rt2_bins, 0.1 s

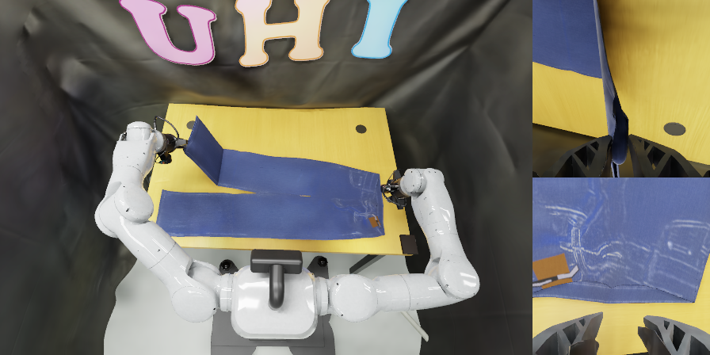R 425 -469 173, 25 7 -97, 97 3 25, 30. L 580 381 252, 49 -28 -83, 6 96 -28, 9. Camera -94 22 1266, 47 1 -88, 3 -100 1

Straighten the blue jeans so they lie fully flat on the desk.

0 128 128 128 128 128 128 153 128 136 122 130 128 126 255
